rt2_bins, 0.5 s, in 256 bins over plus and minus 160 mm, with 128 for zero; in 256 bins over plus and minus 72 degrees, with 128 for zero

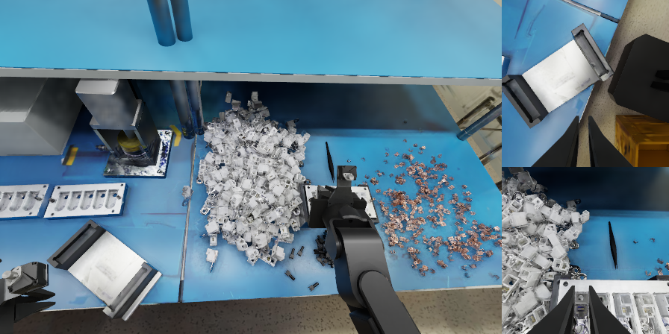R 637 -283 92, 83 -9 -55, -7 -100 6, 13. L 452 205 133, 11 -32 -94, -94 -34 0, 9. Camera 432 -68 553, 50 -10 -86, -7 -99 8

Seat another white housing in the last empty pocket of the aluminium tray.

0 128 128 133 127 127 128 255 128 128 128 128 128 128 232
